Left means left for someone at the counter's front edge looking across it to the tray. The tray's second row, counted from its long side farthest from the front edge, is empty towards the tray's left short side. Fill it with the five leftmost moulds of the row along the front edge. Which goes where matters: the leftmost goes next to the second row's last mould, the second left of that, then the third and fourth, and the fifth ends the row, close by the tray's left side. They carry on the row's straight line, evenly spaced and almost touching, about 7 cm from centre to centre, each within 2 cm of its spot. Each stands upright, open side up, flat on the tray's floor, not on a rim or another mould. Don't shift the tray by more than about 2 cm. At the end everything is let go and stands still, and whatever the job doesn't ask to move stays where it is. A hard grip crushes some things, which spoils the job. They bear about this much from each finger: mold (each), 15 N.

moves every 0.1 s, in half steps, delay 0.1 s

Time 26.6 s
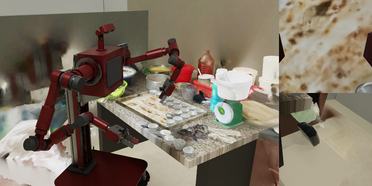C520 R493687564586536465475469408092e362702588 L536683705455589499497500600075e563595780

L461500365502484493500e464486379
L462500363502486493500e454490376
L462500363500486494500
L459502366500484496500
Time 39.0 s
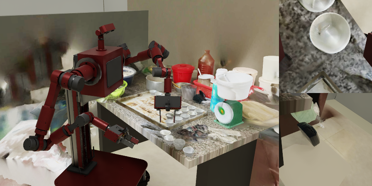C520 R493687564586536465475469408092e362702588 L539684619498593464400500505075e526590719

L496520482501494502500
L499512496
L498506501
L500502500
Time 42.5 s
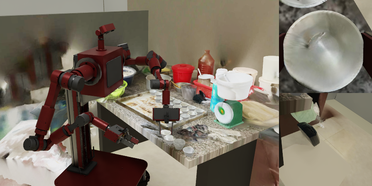C520 R493687564586536465475469408092e362702588 L538700616499593464400499500063e523605714

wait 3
L500486500
L500472500
L501450502
L501434504
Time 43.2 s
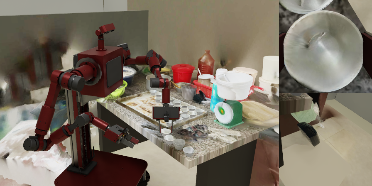C520 R493687564586536465475469408092e362702588 L538696616499593464400499500063e523602715

L500440528500508500500
L498450552500516500500
L495472589499528498500
L491490619499538498500
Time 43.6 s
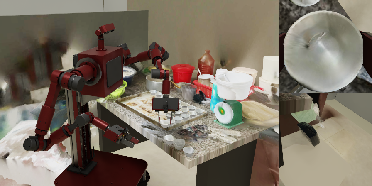C520 R493687564586536465475469408092e362702588 L536685625495593465401499510063e529590723

L491494631500540500500
L491498636501540502500
L493498637501540502500
L493496637500540500500
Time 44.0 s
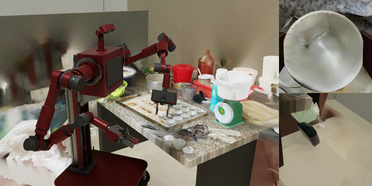C520 R493687564586536465475469408092e362702588 L534685653485594468409499541063e545579745

L489498636500540500500
L489498636500540500500
L492498633498540501500
L494498634498540501500e536520621
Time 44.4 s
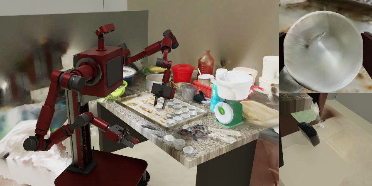C520 R493687564586536465475469408092e362702588 L532684682476593474426500567063e555577769

L492498635500540500500
L491500636501540502500
L491498638501540502500
L491498636500540500500
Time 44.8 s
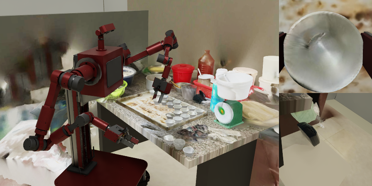C520 R493687564586536465475469408092e362702588 L529684712468593483452500588063e560581794

L491500636500540500500
L489500636500540500500
L491500636500540500500
L491498638500540500500
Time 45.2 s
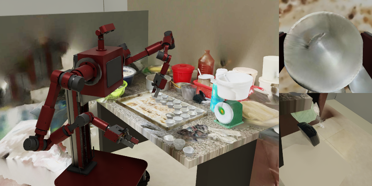C520 R493687564586536465475469408092e362702588 L527684742464593494483500599063e559586818

L493502626500536500500
L492506616501534502500
L493514579501522502500
L497520544500510500500
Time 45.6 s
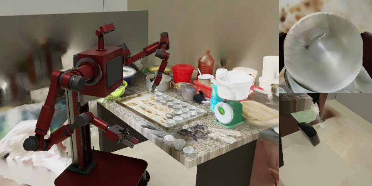C520 R493687564586536465475469408092e362702588 L525685768464593504511500599063e553591838

L499516520499506498500
L500512504
L500508500
hold
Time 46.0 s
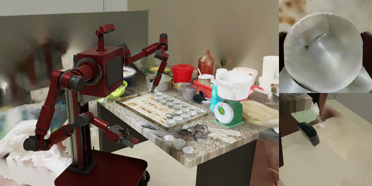C520 R493687564586536465475469408092e362702588 L525688772465593505515500599063e552594842

hold
hold
L500508500
L497516499
L497528499
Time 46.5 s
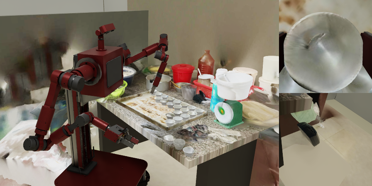C520 R493687564586536465475469408092e362702588 L525689772465593505515500599063e552595842

L498536501
L498536501
L498532501
L498522501
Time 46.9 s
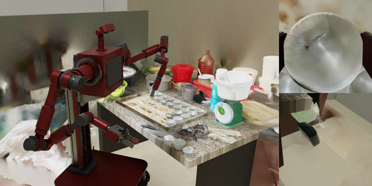C520 R493687564586536465475469408092e362702588 L525696772465593505515500599063e553599841

L498514501
L500508500
hold
hold
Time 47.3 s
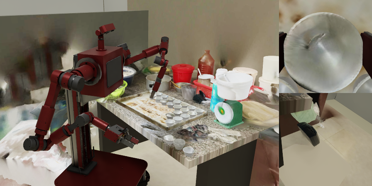C520 R493687564586536465475469408092e362702588 L524699772465593505515500599063e554600840

hold
L500500500500500500512
L500500500500500500512
hold
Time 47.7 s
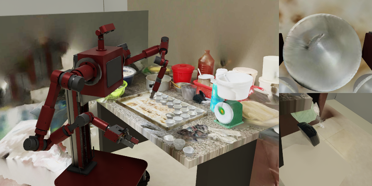C520 R493687564586536465475469408092e362702588 L524699772465593505515500599073e554600840

hold
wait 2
L500492500
L500484500
L500460500
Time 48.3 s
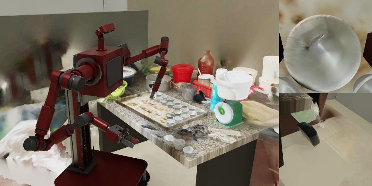C520 R493687564586536465475469408092e362702588 L524698772464593505514500599074e554600840

L500440500
L503440486500496500500
L505444473501492502500
L507464433499480503500
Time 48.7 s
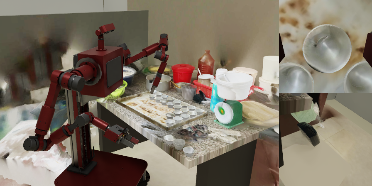C520 R493687564586536465475469408092e362702588 L524687770464593504512500599074e553593839

L511484396500468504500
L510494372500462506500
L513500361500458506500
L515500356498458505500
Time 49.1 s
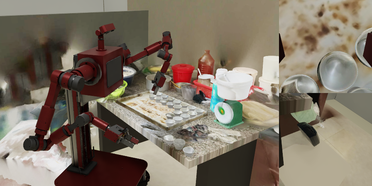C520 R493687564586536465475469408092e362702588 L527683747461592495486500599075e558587824

L513500357498458505500
L514500358498458505500
L513502357498458505500
L513500357498458505500
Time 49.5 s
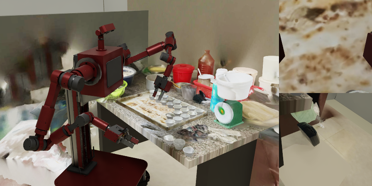C520 R493687564586536465475469408092e362702588 L531683716461590480454500589075e561585802

L512500359496458506500
L511502357495458504500
L513500357495458504500
L513500357495458504500
